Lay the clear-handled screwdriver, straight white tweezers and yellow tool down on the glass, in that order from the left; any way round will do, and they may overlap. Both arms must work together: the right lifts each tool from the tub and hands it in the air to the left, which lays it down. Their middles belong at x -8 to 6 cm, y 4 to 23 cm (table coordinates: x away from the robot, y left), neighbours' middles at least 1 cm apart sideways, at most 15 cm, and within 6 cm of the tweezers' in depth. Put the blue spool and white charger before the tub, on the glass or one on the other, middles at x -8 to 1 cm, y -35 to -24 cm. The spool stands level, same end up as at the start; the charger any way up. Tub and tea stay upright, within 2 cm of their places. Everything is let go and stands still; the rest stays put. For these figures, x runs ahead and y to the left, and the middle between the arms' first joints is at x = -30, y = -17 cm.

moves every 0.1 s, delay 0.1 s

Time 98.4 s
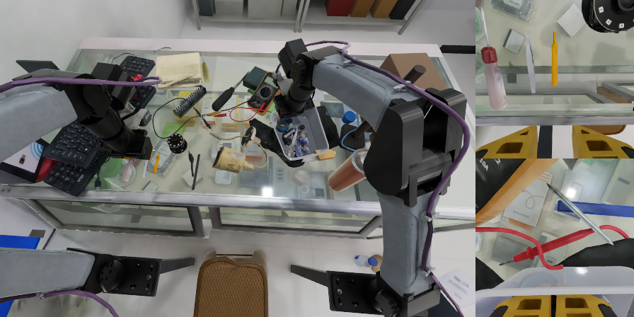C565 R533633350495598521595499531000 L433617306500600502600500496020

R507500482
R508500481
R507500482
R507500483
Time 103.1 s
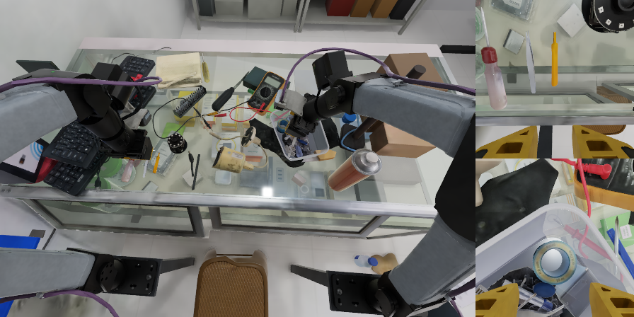C565 R534627341463587531532481593046 L433617306500600502600500496020

R492520506
R492521506
R491520506
R490518506
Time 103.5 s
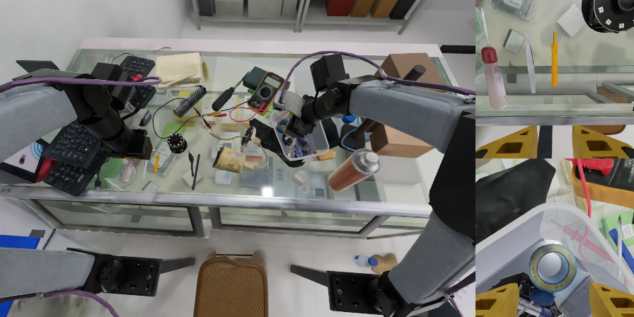C565 R534630342463587531533482592046 L433617306500600502600500496020

R489516506
R489515506
R491513505
R492511505
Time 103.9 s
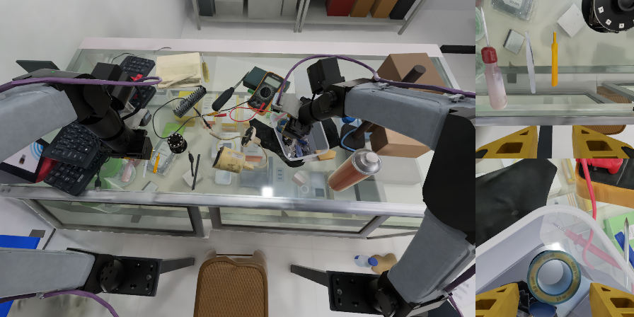C565 R533632343462587531533482593046 L433617306500600502600500496020

R493509505
R493509504
R493509504
R493509504
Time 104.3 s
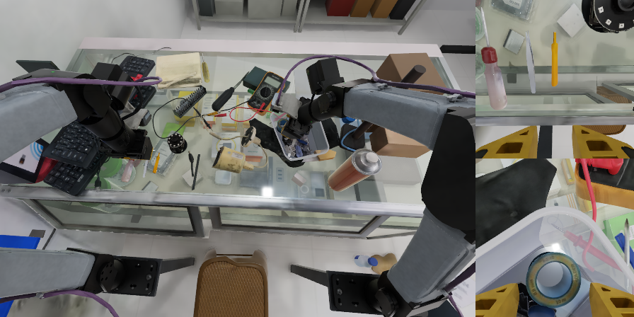C565 R532633343462587531533482592046 L433617306500600502600500496020

R495508503
R498505502
R500502502
hold
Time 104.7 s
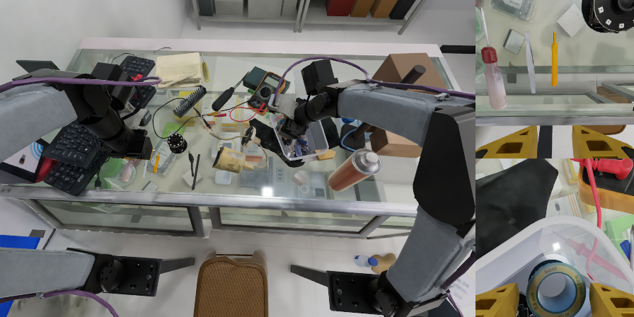C565 R531634344463588530533482593046 L433617306500600502600500496020

hold
hold
hold
R501501500500500500495
R501501500500500500495
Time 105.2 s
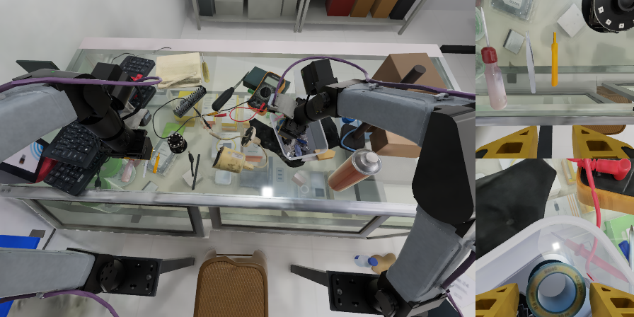C565 R531634344463588531533482592046 L433617306500600502600500496020

R501501499500500500494
R501501498500500500494
R501501498500500500494
R501501498500500500495
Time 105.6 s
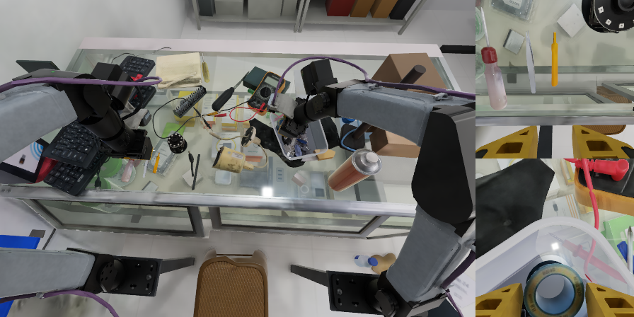C565 R531634345463588531534481592041 L433617306500600502600500496020

R501501498499500500495
R501496498499500500507
R501492497
R500484498
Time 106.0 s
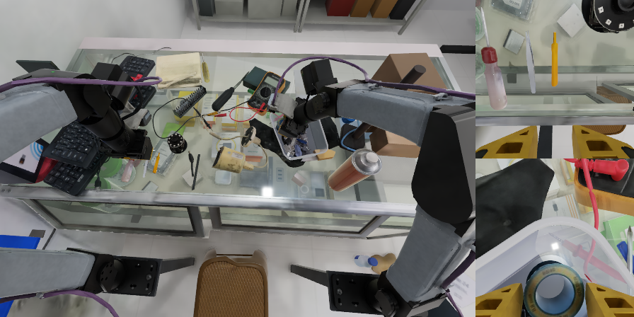C565 R531634345463588531534481592040 L433617306500600502600500496020

R499477498
R498469497
R497462495
R496455485
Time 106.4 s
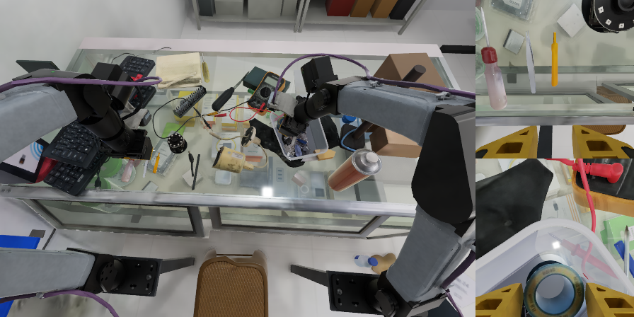C565 R531633345464588530534482593040 L433617306500600502600500496020

R495446475
R495447463
R497456453
R499472453
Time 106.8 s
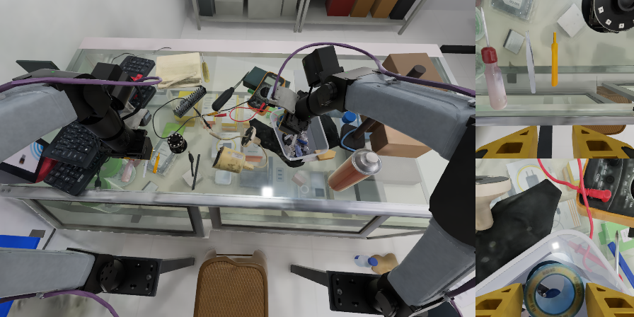C565 R529621337463588531533481592040 L433617306500600502600500496020

R499483452
R499487454
R498487452
R498484467503501501500
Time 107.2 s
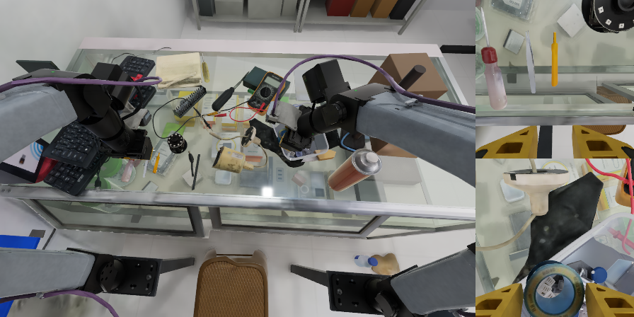C565 R528621324465589528532484593040 L433617306500600502600500496020

R497485470504502502500
R497487469505502502500
R497488463504502502500
R496493463504501502500
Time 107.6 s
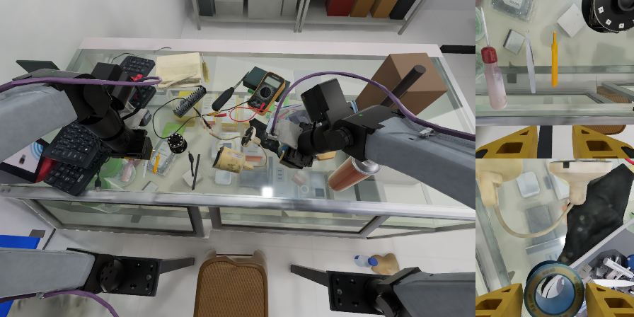C565 R527621309465590527532484593040 L433617306500600502600500496020

R497497470504502503500
R498499476504502503500
R498495487505502503500
R497494494506502503500
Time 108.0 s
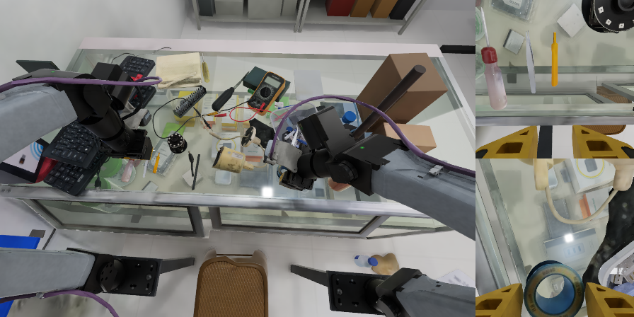C565 R527624300466590526532485594040 L433617306500600502600500496020

R496495497506502503500
R497497496505501503500
R497497496505501503500
R497495498505501504500
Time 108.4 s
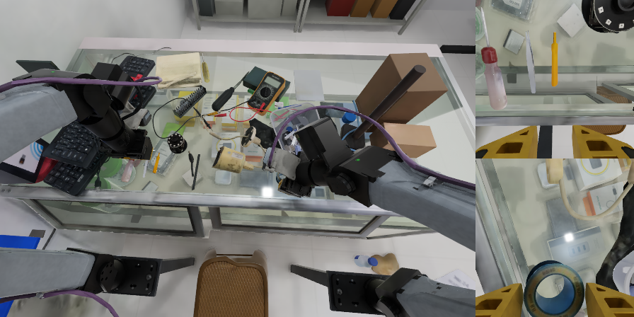C565 R527627297467590527533484593040 L433617306500600502600500496020

R497493498505501504500
R497492499506500504500
R496493499506500504500
R496492500505500503500
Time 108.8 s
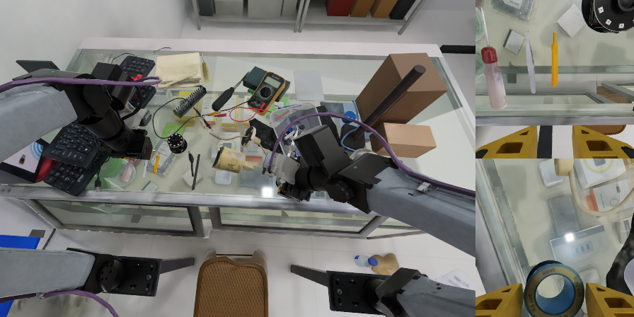C565 R527630295466590527533484593040 L433617306500600502600500496020

R497490501505500503500
R497488503505500503500
R498488502504500503500
R498488502504500503500
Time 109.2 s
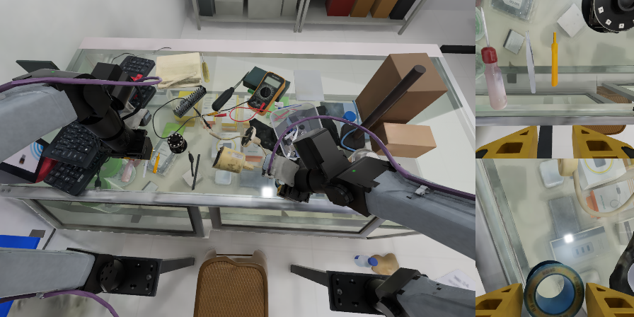C565 R526630295466590528533484593040 L433617306500600502600500496020

R498489501504500503500
R498490501503500502500
R499494501
R499498501
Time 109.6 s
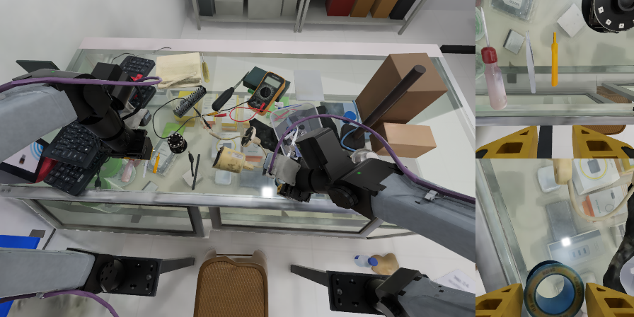C565 R526628295464588531533482592040 L433617306500600502600500496020

hold
hold
R500508500
R500517500
R500523500
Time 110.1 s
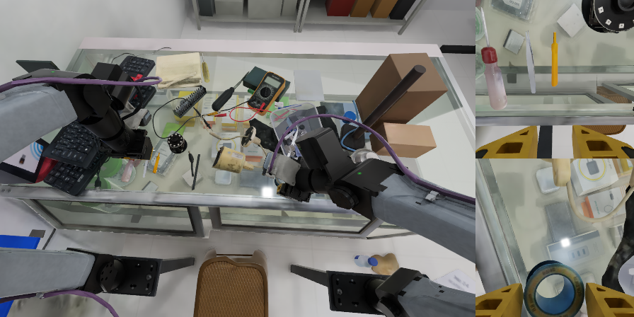C565 R526628295464588531534481592040 L433617306500600502600500496020

R500527500
R500524500
R499519501
R499513501
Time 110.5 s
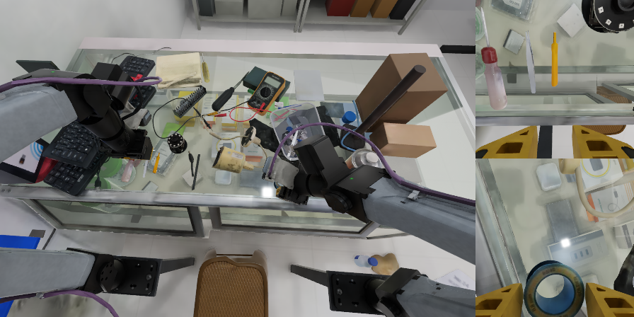C565 R526633295464588531534481592040 L433617306500600502600500496020

R500511501
R501510499
R502511497
R502511497498500499514
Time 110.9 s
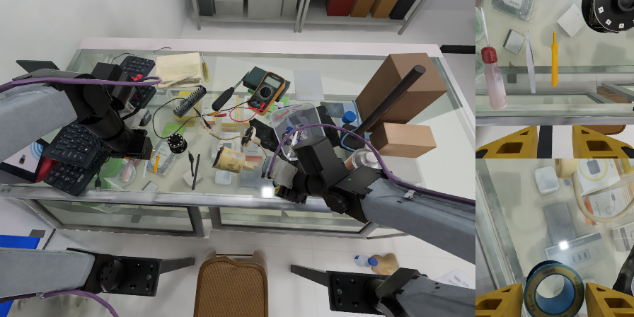C565 R525634296463587533534480592040 L433617306500600502600500496020

R502511497498500498511
R502510497498500498506
R501506498
R501503499
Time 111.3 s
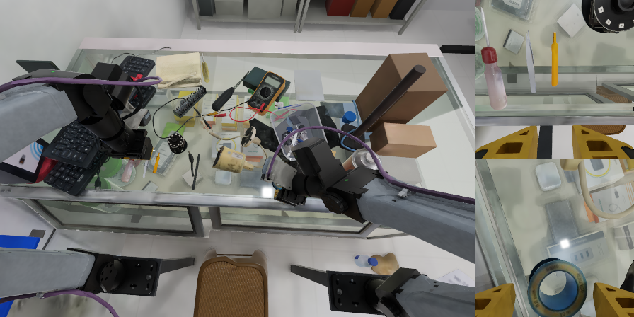C565 R526636296464588532534480592052 L433617306500600502600500496020

hold
R503492497
R505483495
R507471494
R507459494
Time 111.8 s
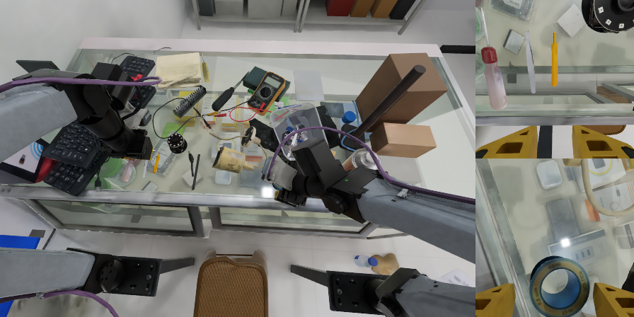C565 R526635295464588531533481592052 L433617306500600502600500496020

R505446497
R504440498
R505456497
R507475493497500499500
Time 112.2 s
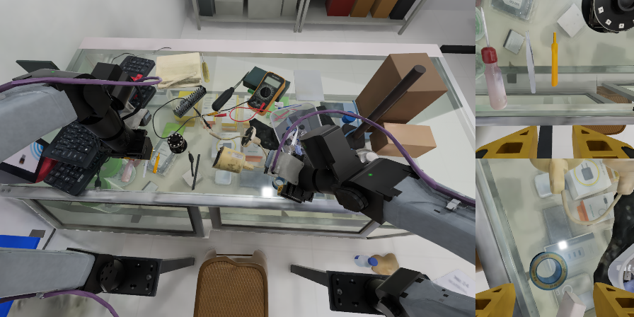C565 R525619296462586534534478592052 L433617306500600502600500496020

R508492491496500498500
R506494493497500498500
R504492496
R503491498
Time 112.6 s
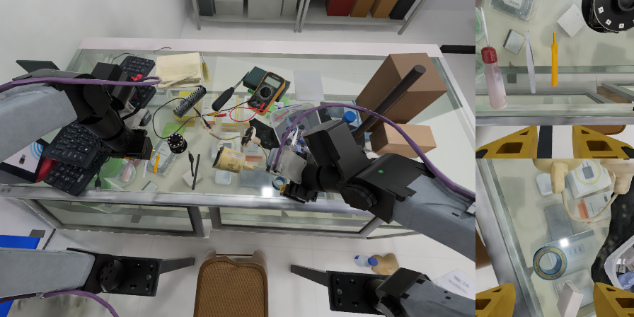C565 R527619294464588531533481592052 L433617306500600502600500496020

R502490500
R500490502
R500492502
R500497501
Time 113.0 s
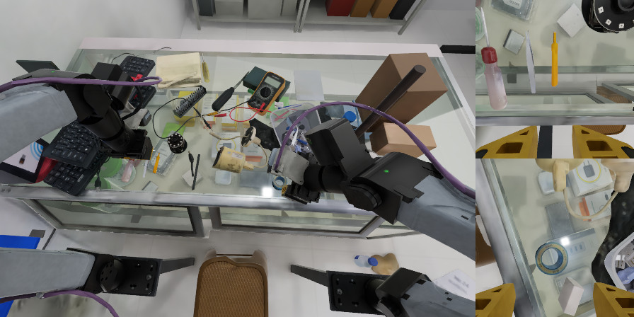C565 R527617293464588531533481592052 L433617306500600502600500496020

hold
hold
hold
hold
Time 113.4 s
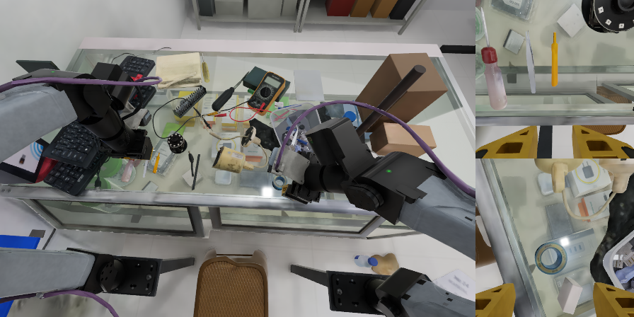C565 R527617293464588531534481592052 L433617306500600502600500496020

hold
hold
hold
hold
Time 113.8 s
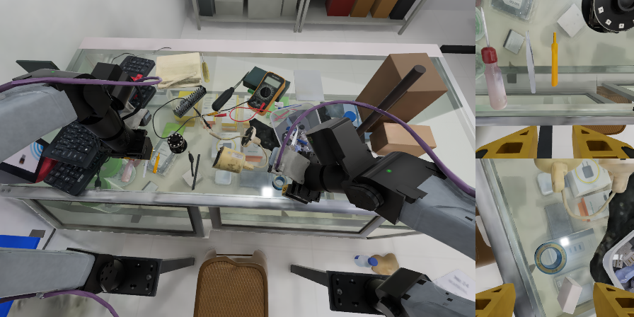C565 R528617293464588531534481592052 L433617306500600502600500496020

hold
hold
hold
hold
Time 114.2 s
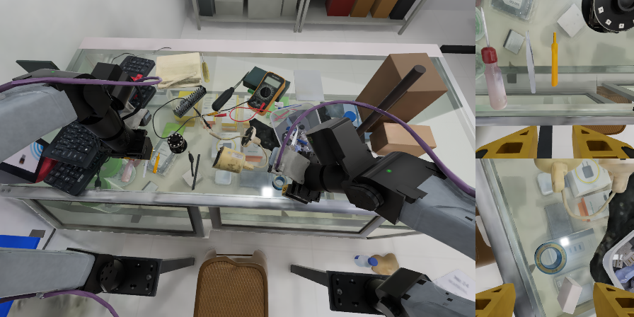C565 R528617293464588531534481592052 L433617307500600502600500496020

hold
hold
hold
hold
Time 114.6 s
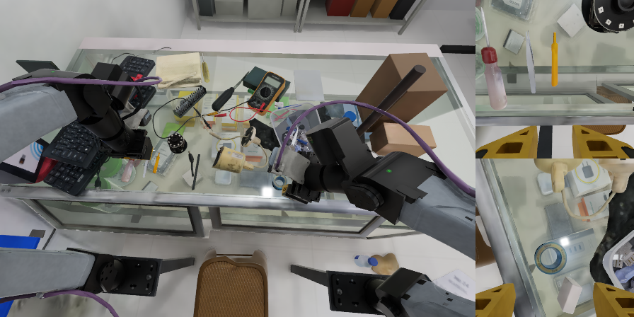C565 R528617293464588531534481592052 L433617307500600502600500496020

done
